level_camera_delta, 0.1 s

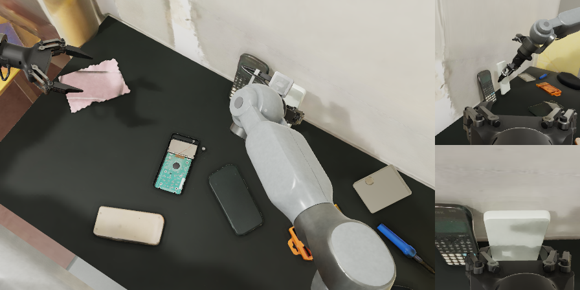R 163 1022 515, 28 84 46, 85 0 -53, 81. L -290 864 515, 95 27 -13, -11 -9 -99, 89. Camera 1117, 0 93 37, 100 0 0

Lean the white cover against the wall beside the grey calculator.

R506507509500500500482 L500500500500500500501
